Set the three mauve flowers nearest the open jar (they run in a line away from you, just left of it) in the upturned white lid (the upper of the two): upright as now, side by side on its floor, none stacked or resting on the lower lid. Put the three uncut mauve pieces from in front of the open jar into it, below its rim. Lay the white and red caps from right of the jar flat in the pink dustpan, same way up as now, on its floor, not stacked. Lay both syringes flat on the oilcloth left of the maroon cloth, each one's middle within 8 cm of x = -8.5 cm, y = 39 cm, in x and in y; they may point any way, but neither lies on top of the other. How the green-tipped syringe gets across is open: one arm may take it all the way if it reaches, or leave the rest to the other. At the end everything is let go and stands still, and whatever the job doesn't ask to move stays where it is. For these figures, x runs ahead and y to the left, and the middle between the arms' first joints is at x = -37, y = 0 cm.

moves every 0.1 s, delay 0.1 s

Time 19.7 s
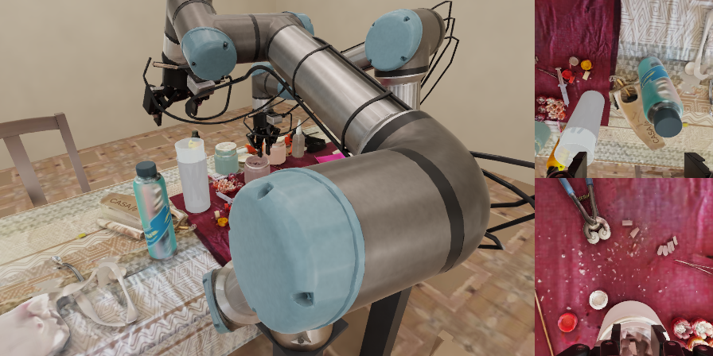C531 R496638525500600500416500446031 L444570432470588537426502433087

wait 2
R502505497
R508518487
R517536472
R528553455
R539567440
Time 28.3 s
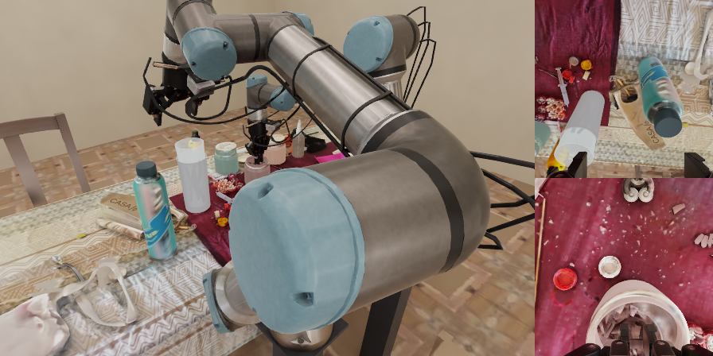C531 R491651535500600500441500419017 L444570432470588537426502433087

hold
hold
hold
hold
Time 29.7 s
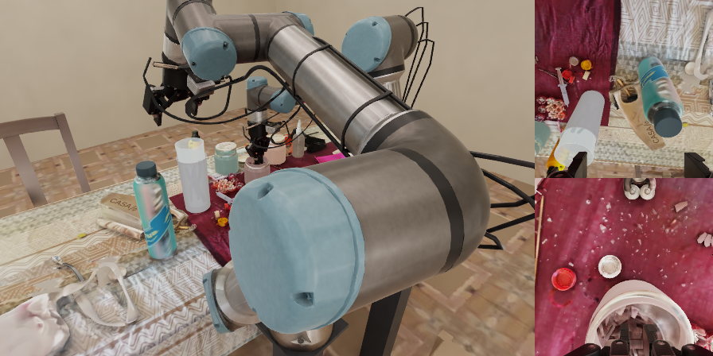C531 R491652535500600500441500419017 L444570432470588537426502433087

R500502500
hold
hold
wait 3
R499500500500500500514
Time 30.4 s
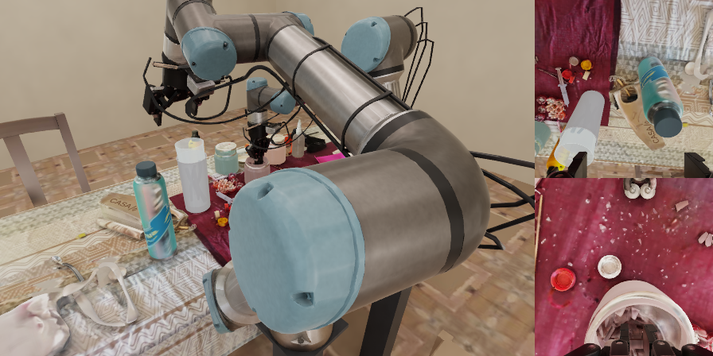C531 R491653535500600500441500419017 L444570432470588537426502433087

R499500500500500500507
R500500500500500500507
R500499500500500500507
hold
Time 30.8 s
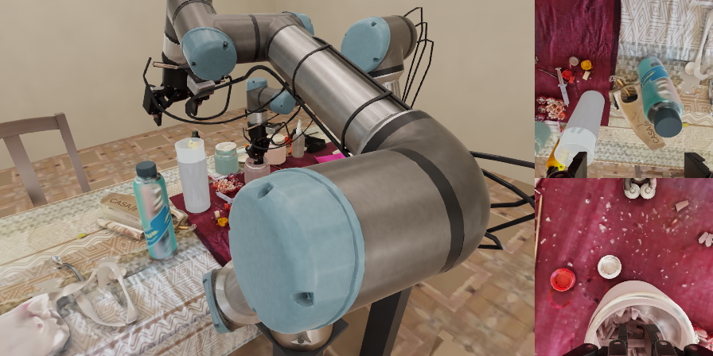C531 R491653535501600499441500419023 L444570432470588537426502433087

hold
hold
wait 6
R500489499
R500477498
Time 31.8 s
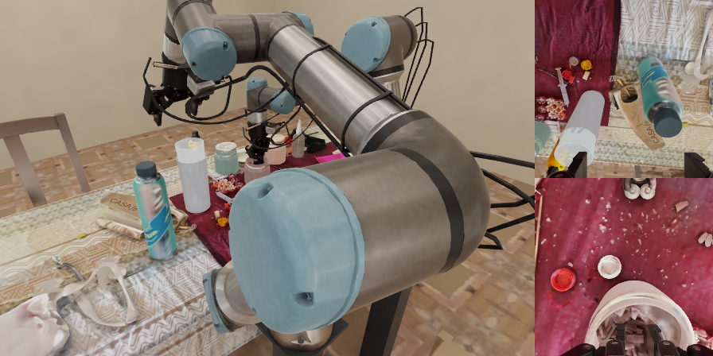C531 R491653535501600499441500419024 L444570432470588537426502433087

R507468487500506500500
R514462475500512500500
R518464468500516500500
R521468463500517500500
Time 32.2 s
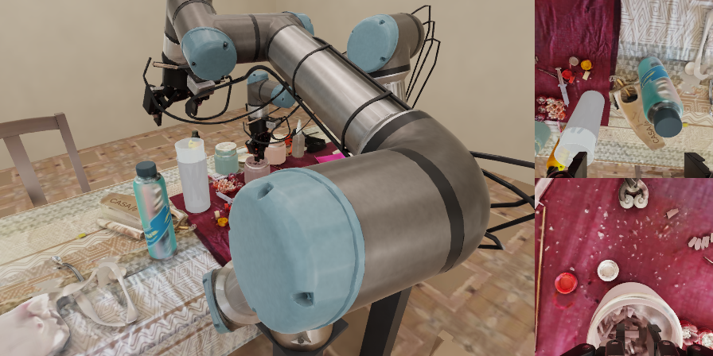C531 R493645531500600500437500423024 L444570432470588537426502433087

R517478471500513500500
R512486480500509500500
R507493488500505500500
R504497494
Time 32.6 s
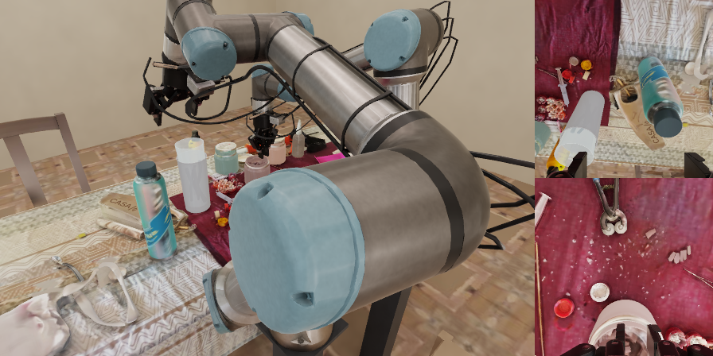C531 R496640525500600500429500429024 L444570432470588537426502433087

R502500497
R501501498
hold
hold
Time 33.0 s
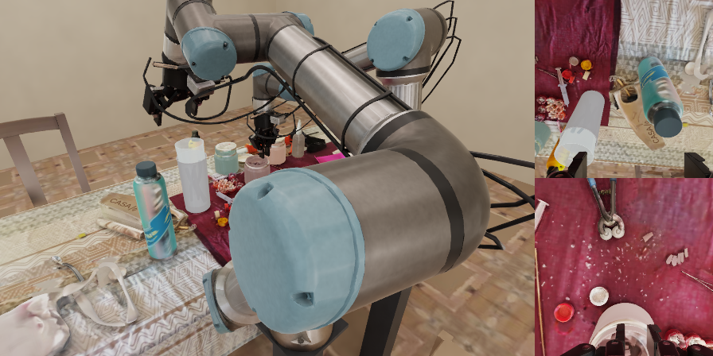C531 R497639524500600500428500430024 L444570432470588537426502433087

hold
R500502499500501500500
R501506497500505500500
R503512492500510500500
R506520487500517500500
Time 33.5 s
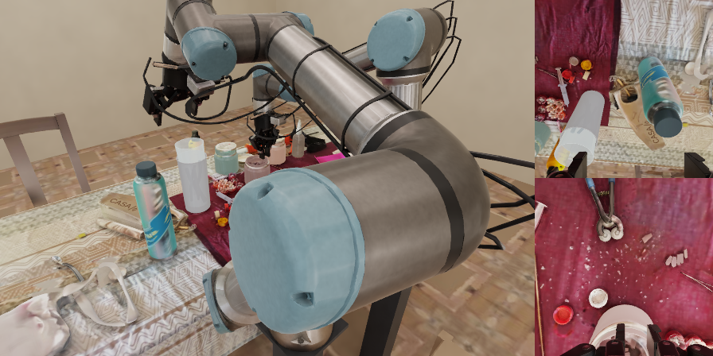C531 R497640523500600500427500431024 L444570432470588537426502433087

R509528481500523500500
R512534475500529500500
R514539470500533500500
R517542466500537500500
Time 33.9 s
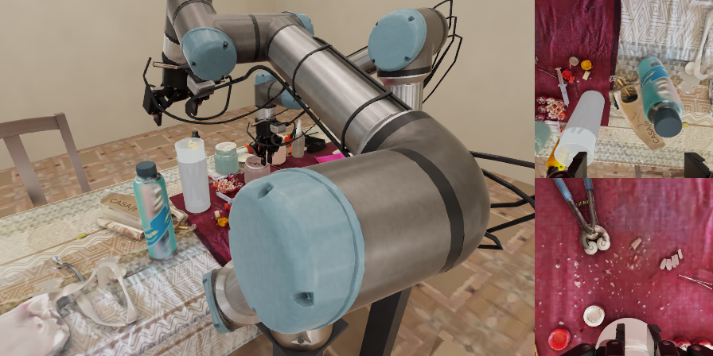C531 R499646519501600499416500445024 L444570432470588537426502433087

R520544463500539500500
R522544461500541500500
R523543460500540501500
R523540461501539501500
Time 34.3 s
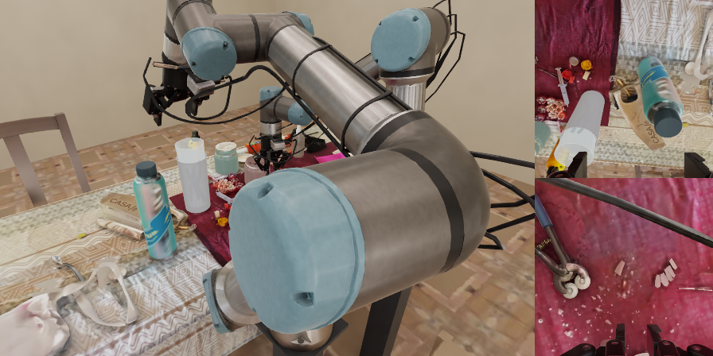C531 R504658509501600499402500479024 L444570432470588537426502433087

R523536464501536500500
R521531468500532500500
R518525474500526500500
R514518481500519500500
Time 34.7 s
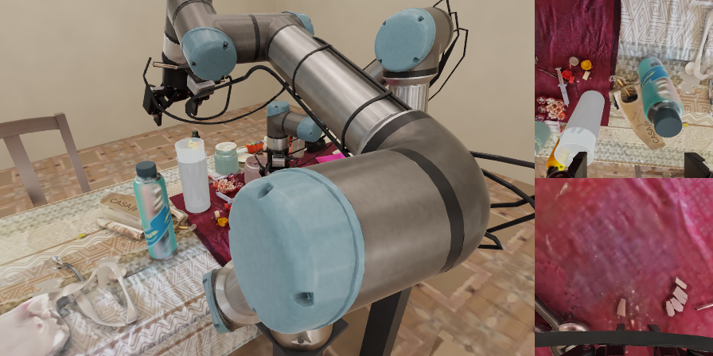C531 R510666500500600499400500508024 L444570432470588537426502433087

R509511488500512500500
R505506493500507500500
R502503497500504500500
hold
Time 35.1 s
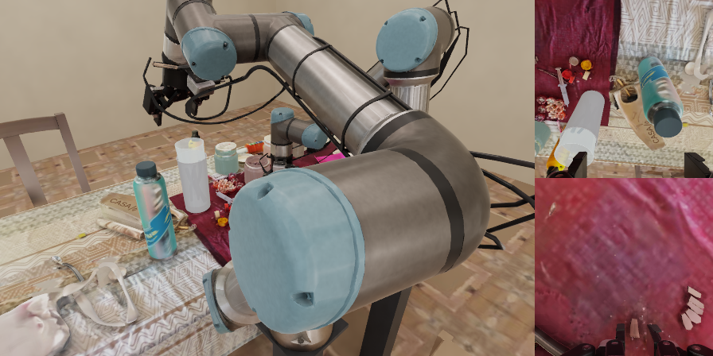C531 R512669497501600499402501518024 L444570432470588537426502433087

hold
hold
hold
R499501500500496500500
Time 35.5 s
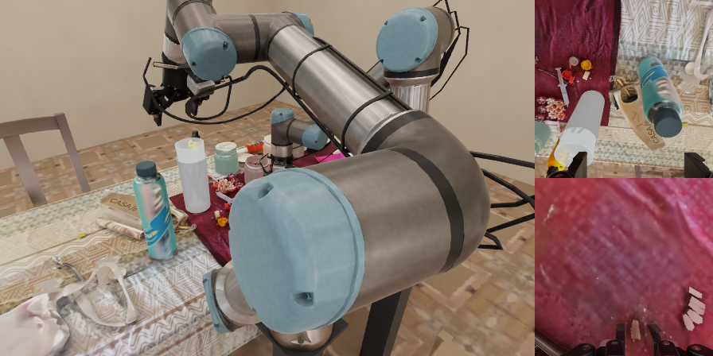C531 R512669497500600499402501519024 L444570432470588537426502433087

R500503500500492500500
R500504500500491500500
R500506500500491500500
R500506500500493500500
R500506500500494500500
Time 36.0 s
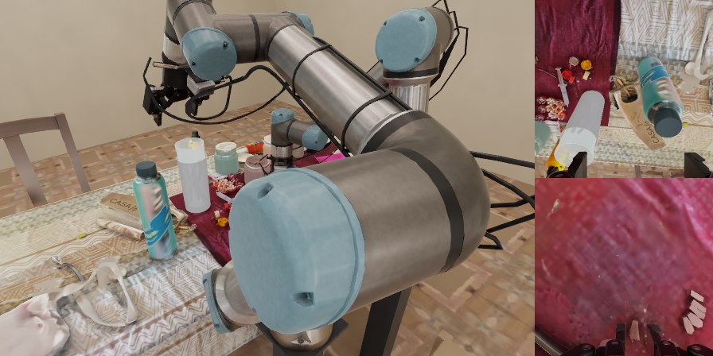C531 R512670497500600500401500513024 L444570432470588537426502433087

R500505500500496500500
R501505500
R501505500
R501505500
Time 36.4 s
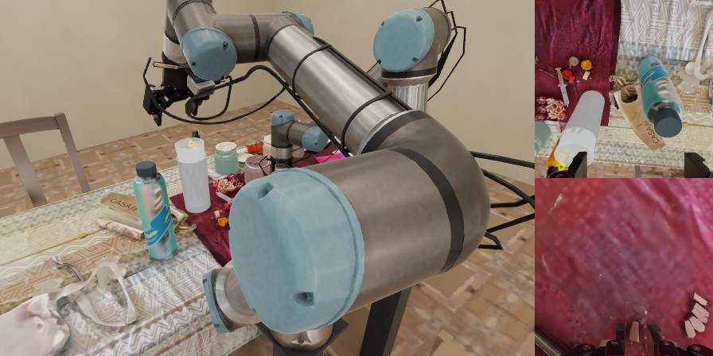C531 R512671497500600500400500509024 L444570432470588537426502433087

R500505500
R500505500
R500505500
R501505500
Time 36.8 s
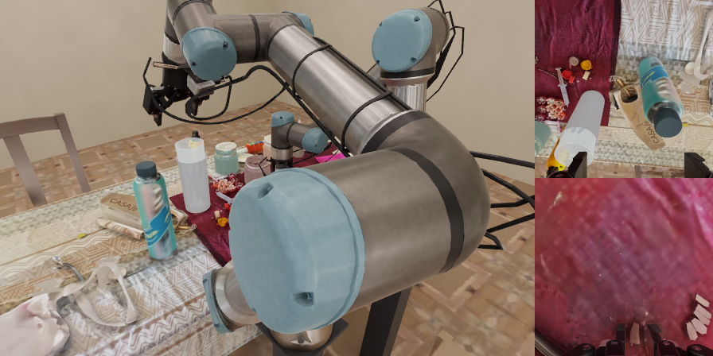C531 R512672497500600500400500509024 L444570432470588537426502433087

R501505500
R501504500
R501503500
R500502500
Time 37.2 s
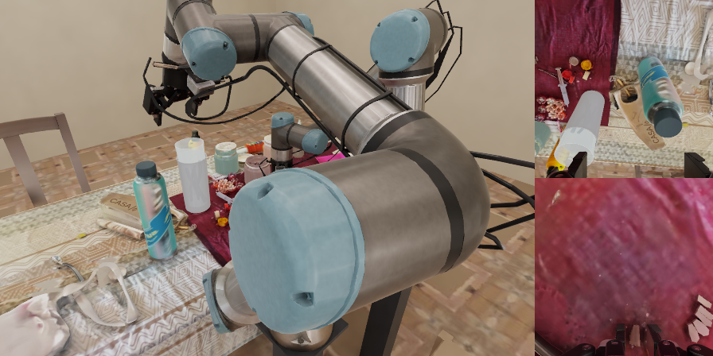C531 R512673497500600500400500509024 L444570432470588537426502433087

hold
hold
hold
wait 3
R500500500500500500477
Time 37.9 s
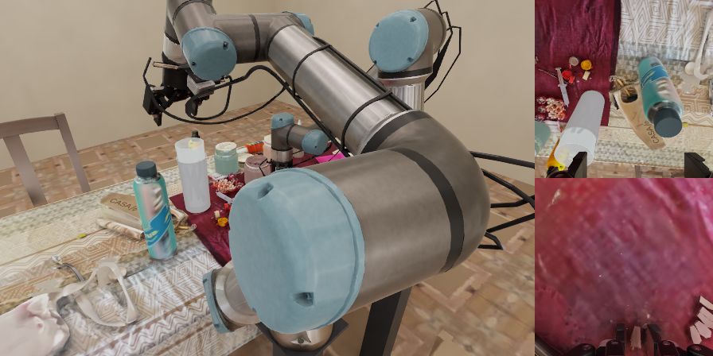C531 R512673497500600500400500508024 L444570432470588537426502433087

R500500500500500500477
R500500500500500500477
hold
R500500500500500500489
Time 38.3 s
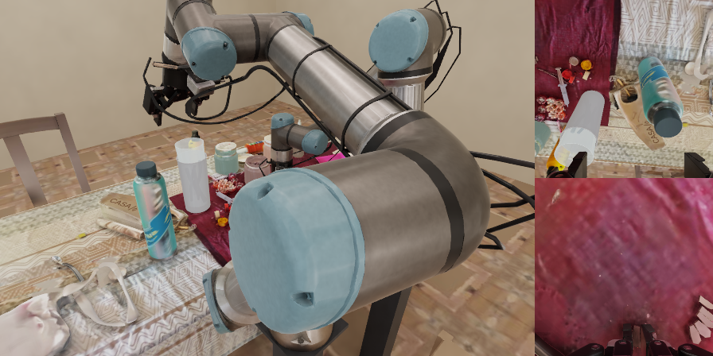C531 R512673497500600500400500508008 L444570432470588537426502433087

R500500500500500500493
R500500500500500500493
R500500500500500500493
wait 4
R499481501
R499463503
R491444515500496500493
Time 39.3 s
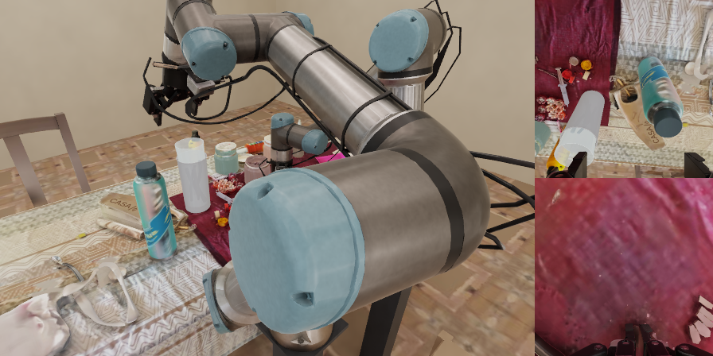C531 R512672497500600499400500508008 L444570432470588537426502433087

R484432526500493500493
R474432542500489500493
R466435554500486500493
R472451545500488500493
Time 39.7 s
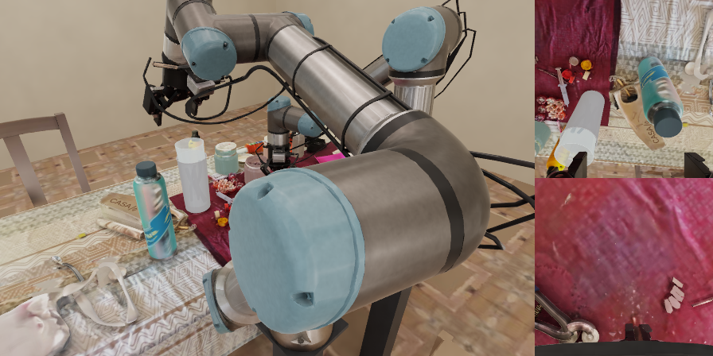C531 R507656505500600499400500502008 L444570432470588537426502433087

R469455550500487500493
R467457553500486500493
R465457556500485500493
R464456557500485500493
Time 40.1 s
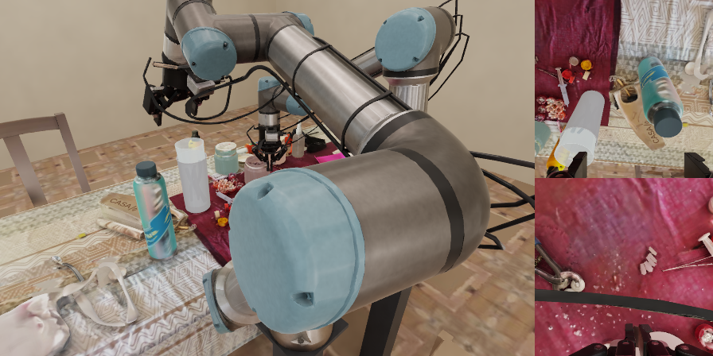C531 R499645517500600499400500490008 L444570432470588537426502433087

R473467544500488500493
R482478530500492500493
R490488517500496500493
R496494508
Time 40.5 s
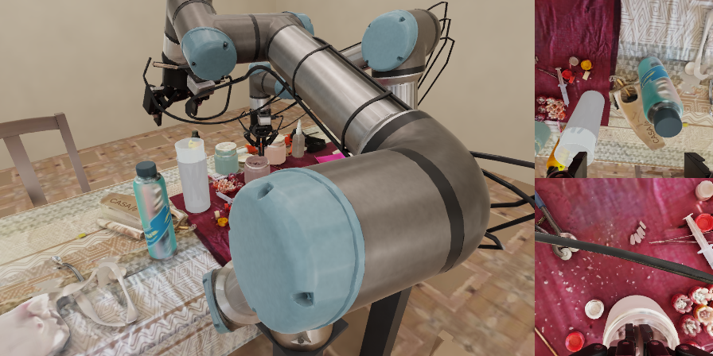C531 R493638527500600499402500481008 L444570432470588537426502433087

R498497504
R500499502
hold
hold
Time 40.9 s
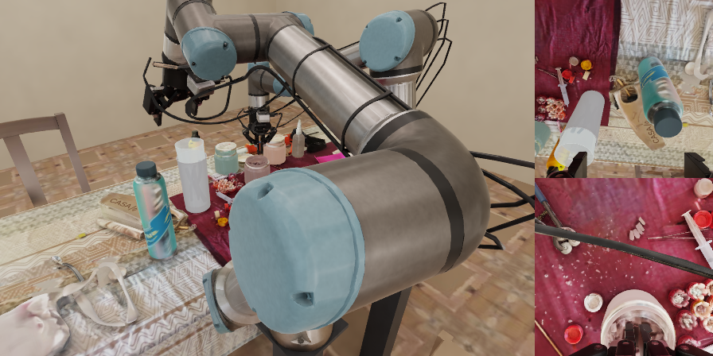C531 R493637528500600499402500481008 L444570432470588537426502433087

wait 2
R496515505
R490543514
R487557519
R489550516
R493536512
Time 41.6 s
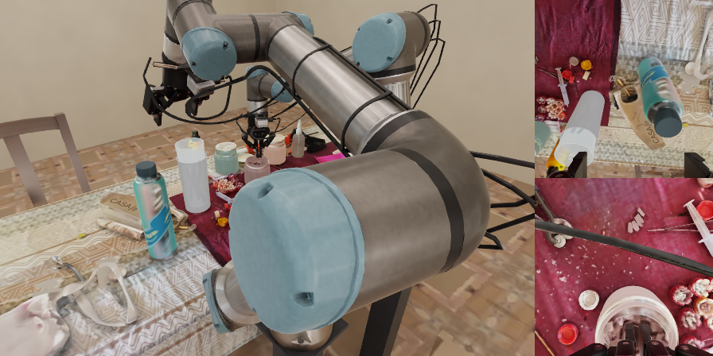C531 R490646532500600499402500481008 L444570432470588537426502433087

R496521506
R498511503
R499505501
R500503500
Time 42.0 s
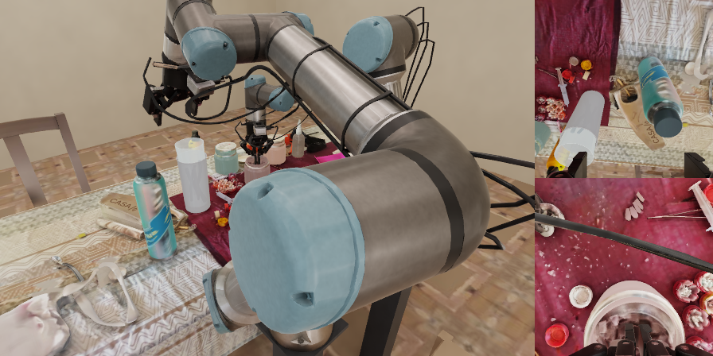C531 R489651533500600499402500481008 L444570432470588537426502433087

hold
hold
hold
hold
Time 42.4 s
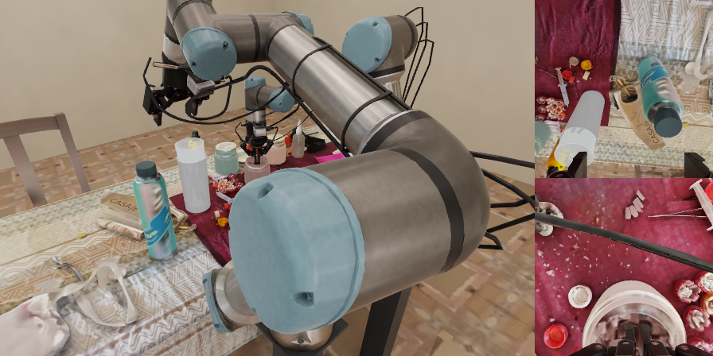C531 R490651533500600499402500481008 L444570432470588537426502433087

hold
R500500500
R500502500
R500503500
R500504501
R500504501
R500505500
R500504500
R500504500
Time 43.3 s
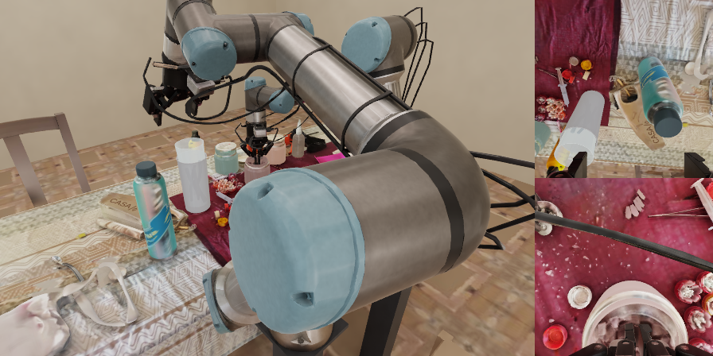C531 R490652533500600500402500481008 L444570432470588537426502433087

R500504500
R499505500
R499505500
R500505500
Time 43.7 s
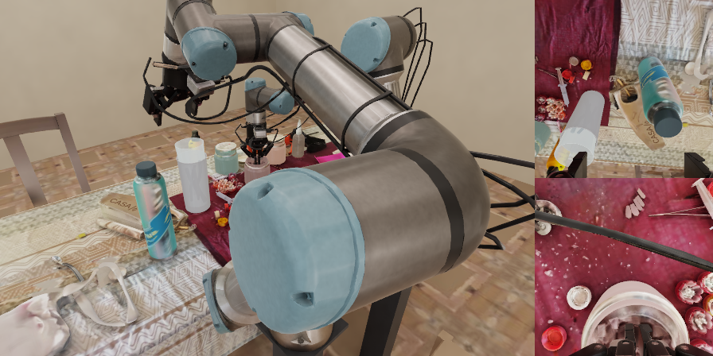C531 R490653533500600500402500481008 L444570432470588537426502433087

R500505500
R500505500
R500504500
R500503500
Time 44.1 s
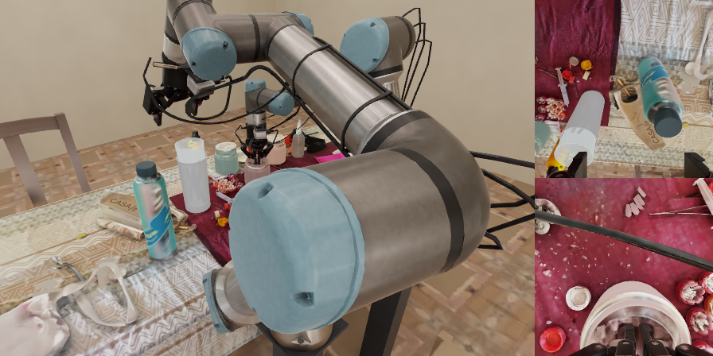C531 R490654533500600500402500481008 L444570432470588537426502433087

R500502500
hold
hold
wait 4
R500500500500500500514
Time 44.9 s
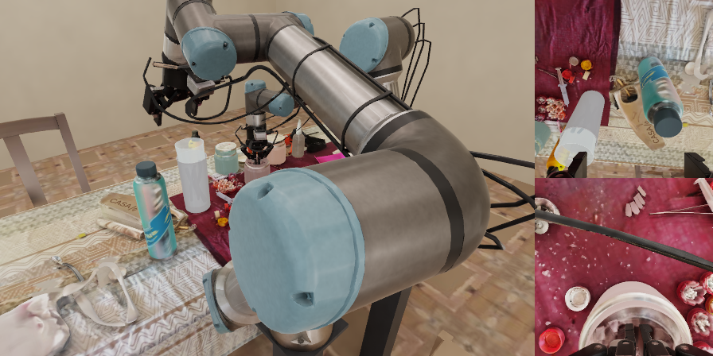C531 R490655533500600499402500481008 L444570432470588537426502433087

R500500500500500500507
R500500500500500500507
R500500500500500500507
hold
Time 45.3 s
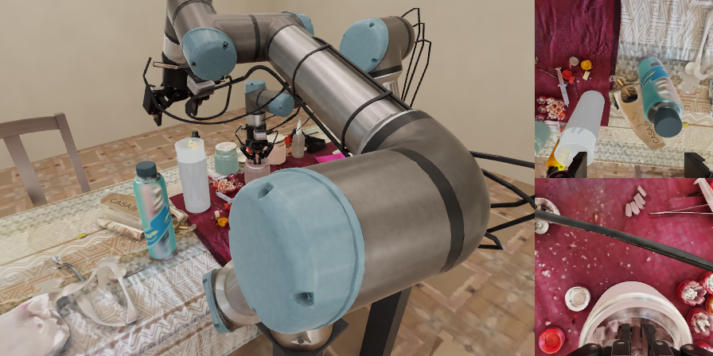C531 R490655533500600499402500481016 L444570432470588537426502433087

hold
hold
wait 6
R498482501
R496464503
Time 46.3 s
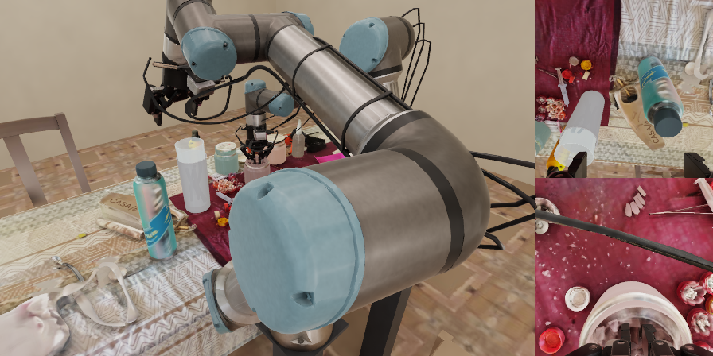C531 R490655533500600499402500481015 L444570432470588537426502433087

R482450514500492500500
R468440524501483501500
R458442532500478500524
R452447536500474500524
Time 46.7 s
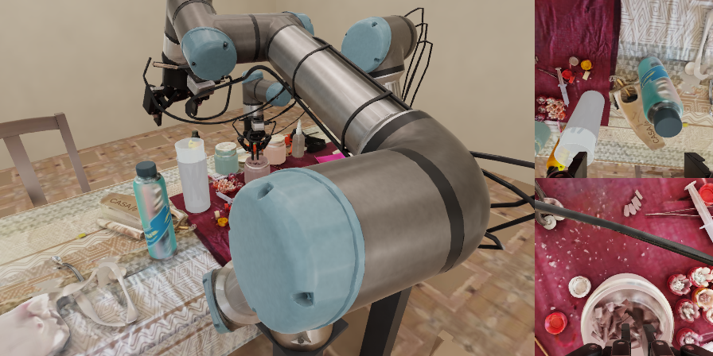C531 R485643537500600500404500473015 L444570432470588537426502433087

R463463528500480500524
R474475519500486500524
R485486511500492500512
R492493505500496500500
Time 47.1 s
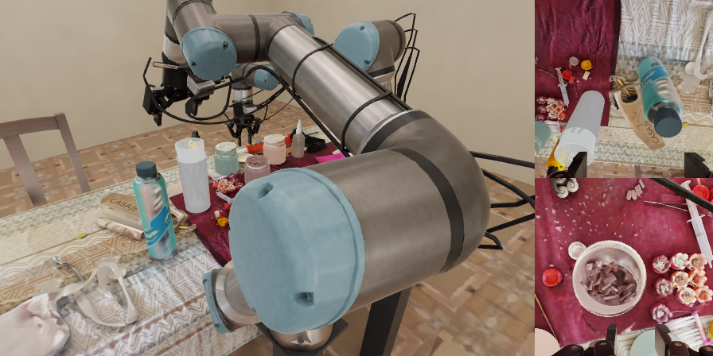C531 R476635544500600500409500458039 L444570432470588537426502433087

R496497502
R498498501
hold
hold
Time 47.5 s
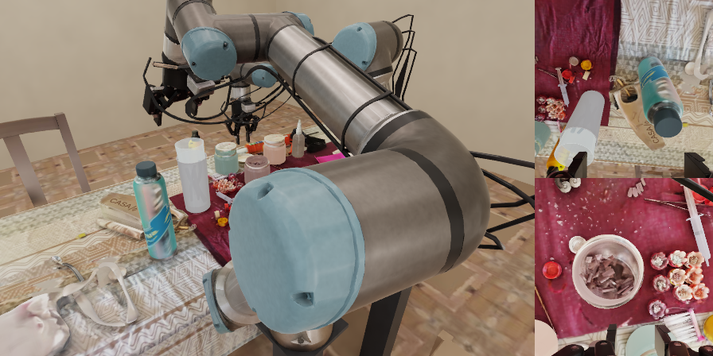C531 R475634545500600500410500457039 L444570432470588537426502433087

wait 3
R492520499500497500500
R473564497500491500500
R457607492500484500500
R462598493500485500500
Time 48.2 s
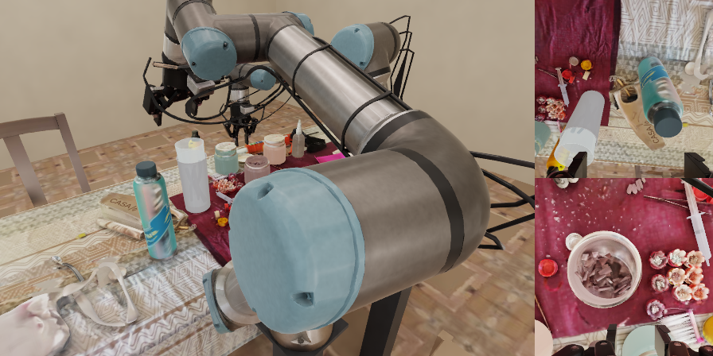C531 R473639544500600500411500454039 L444570432470588537426502433087

R465596490500486500500
R478566492500490500500
R486542494500494500500
R493524496500496500500
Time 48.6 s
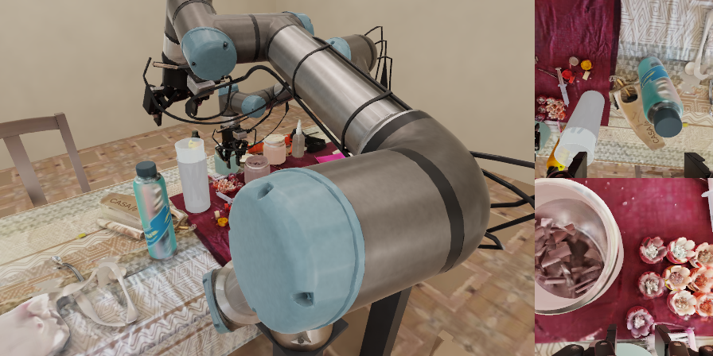C531 R464663542500600500417500444039 L444570432470588537426502433087

R497512498
R499506499
R500503500
hold
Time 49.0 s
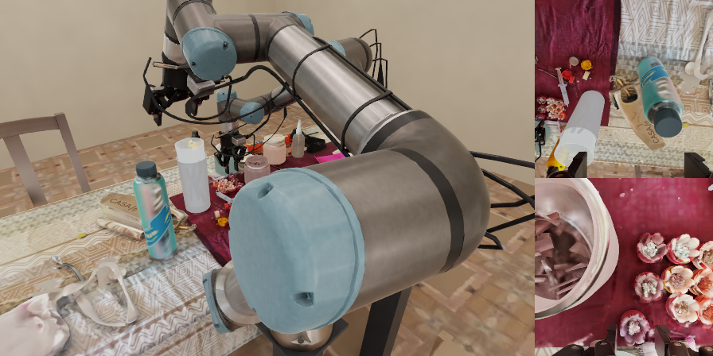C531 R463665542500600500419500442039 L444570432470588537426502433087

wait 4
R500500500
R500501500
R500502500
R500503500
R500504500
R501505500
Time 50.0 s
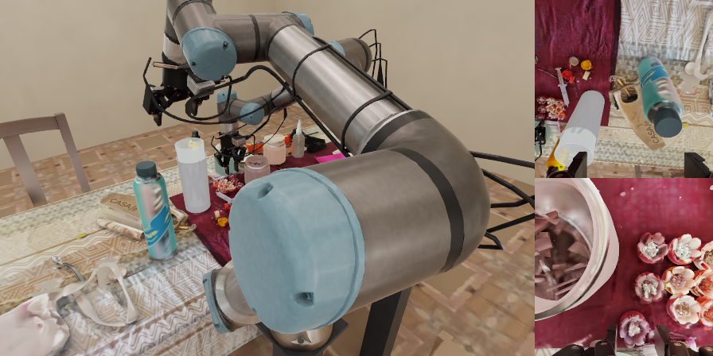C531 R463666542500600500419500442039 L444570432470588537426502433087

R501504500
R500504500
R500504500
R500504500
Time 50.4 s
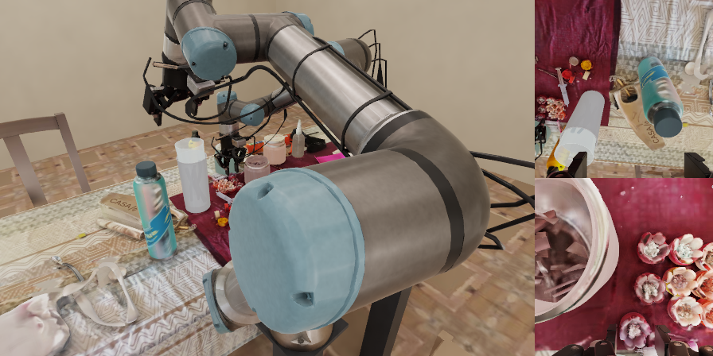C531 R463667542500600500419500442039 L444570432470588537426502433087

R500504500
R500504500
R500505500
R500504500
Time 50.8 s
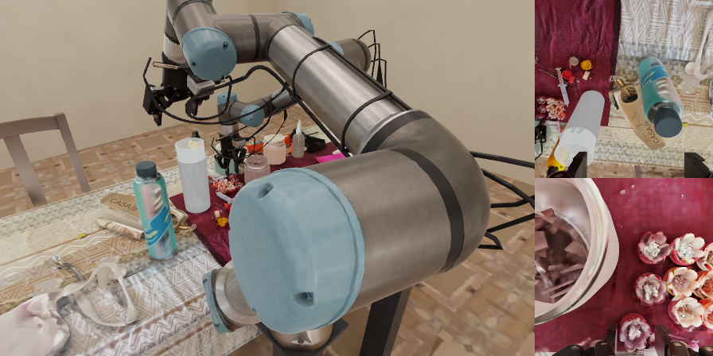C531 R463668542500600500419500442039 L444570432470588537426502433087

R500504500
R500504500
R500504500
R500504500
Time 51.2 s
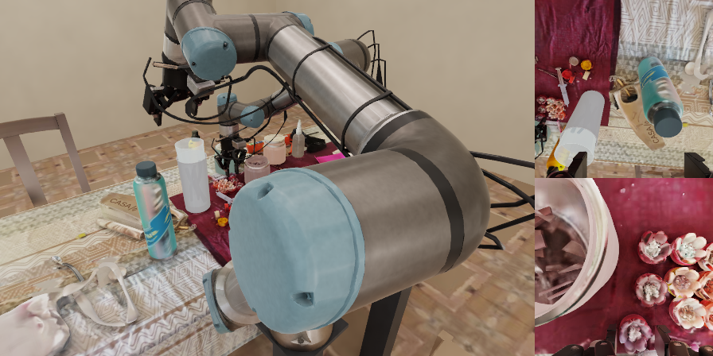C531 R463669542500600500419500442039 L444570432470588537426502433087

R500505500
R500505500
R500504500
R500504500
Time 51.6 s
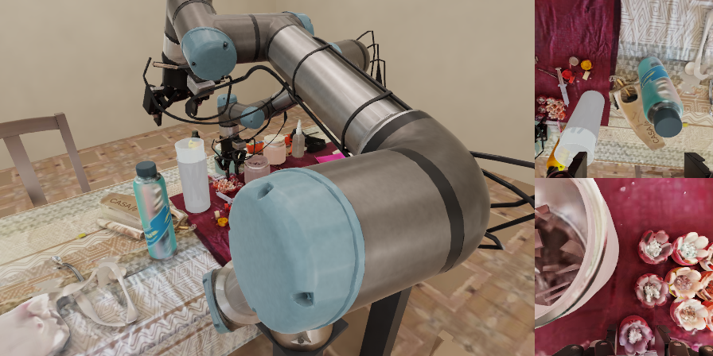C531 R463670542500600500419500442039 L444570432470588537426502433087

R500504500
R500504500
R500504500
R500504500
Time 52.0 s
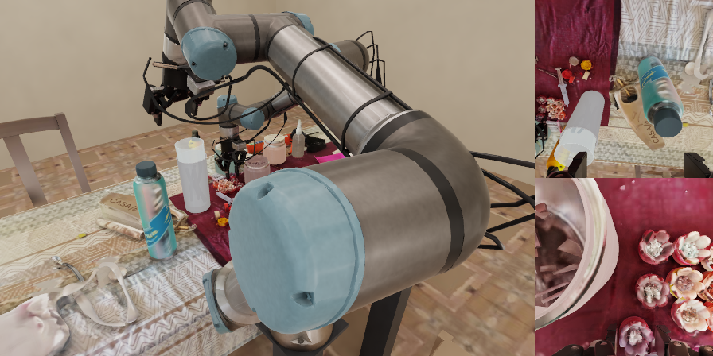C531 R463671542500600500419500442039 L444570432470588537426502433087

R500503500
R500502501
hold
hold
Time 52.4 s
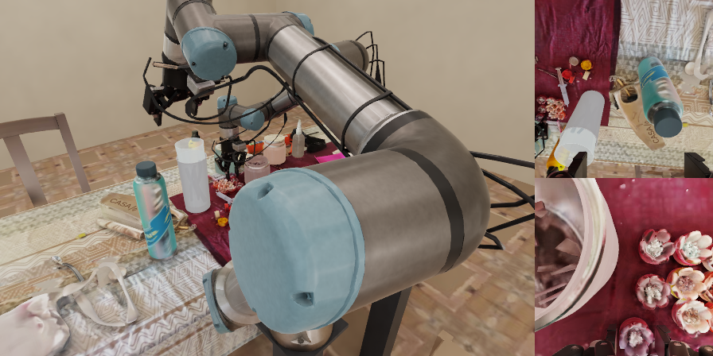C531 R463671542500600499419500442039 L444570432470588537426502433087

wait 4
R500500500500500500462
R500499500500500500462
R500500500500500500462
hold
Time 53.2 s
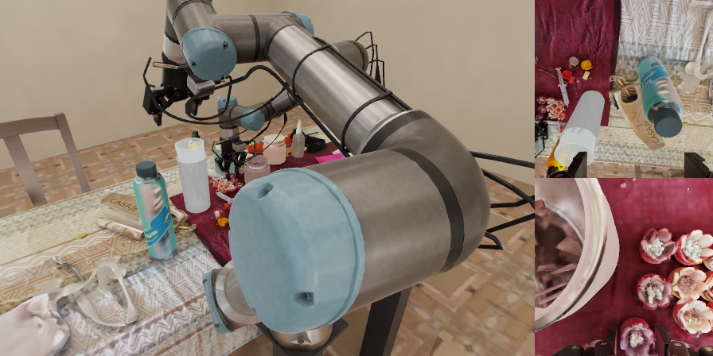C531 R463671542500600499419500442029 L444570432470588537426502433087

R500500500500500500471
R500500500500500500471
R500500500500500500471
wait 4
R501482500
R501465501
R509448509500505500490
R516435518500510500490
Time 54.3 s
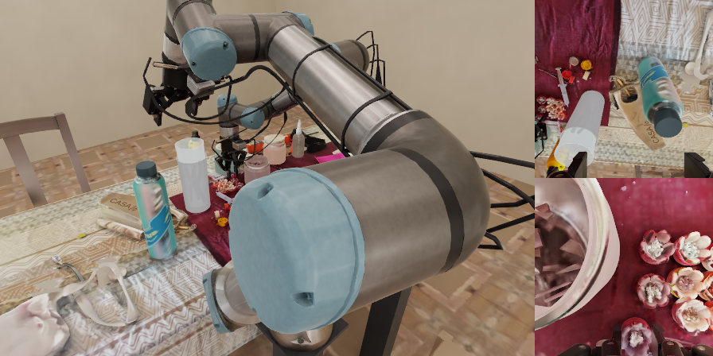C531 R464669542501600499418500442029 L444570432470588537426502433087

R529435531500518500490
R539437541500524500490
R547441548500528500490
R538456539501522500490
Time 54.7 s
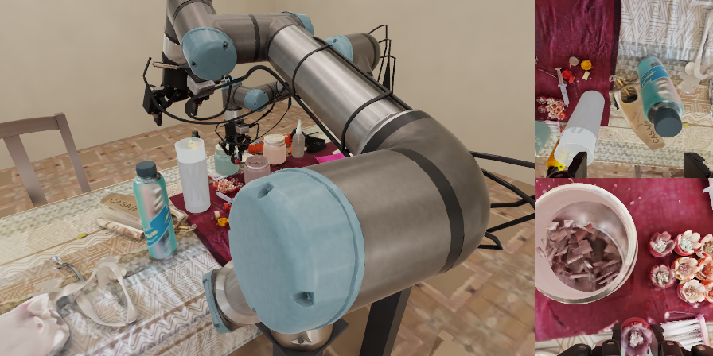C531 R471652550501600499411500455029 L444570432470588537426502433087

R541457541501524500490
R539460540501523500490
R541460542500524501490
R532469533500518501490
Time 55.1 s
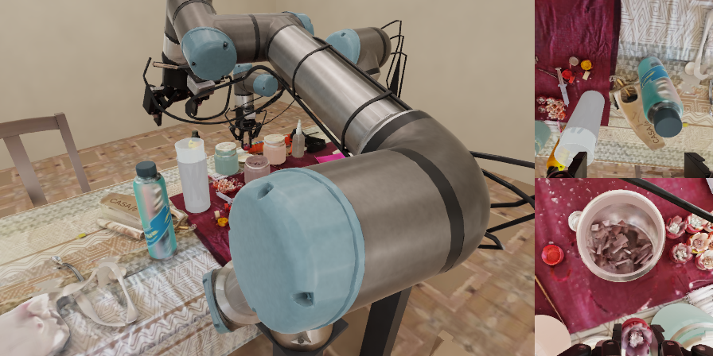C531 R481642560501600500403501474029 L444570432470588537426502433087

R522478522500513501490
R512486512500507500490
R506492506500504500490
R503495502
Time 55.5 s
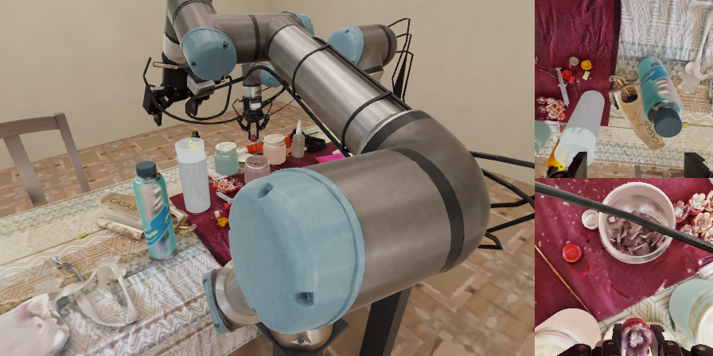C531 R486638565500600499401500484029 L444570432470588537426502433087

R501497501
R501497500
hold
hold
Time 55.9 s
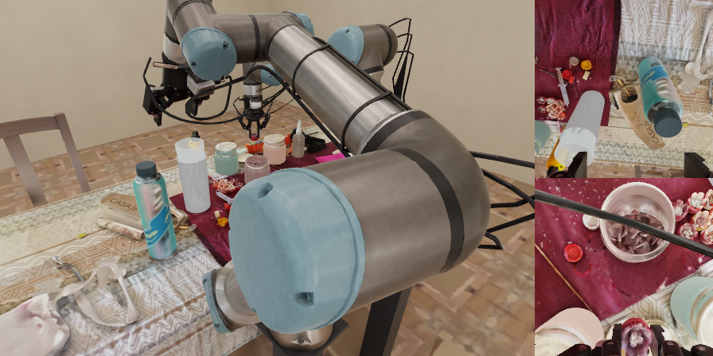C531 R486637566500600499401500485029 L444570432470588537426502433087

hold
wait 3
R495508506
R483526522500504500490
R469551542500508500490
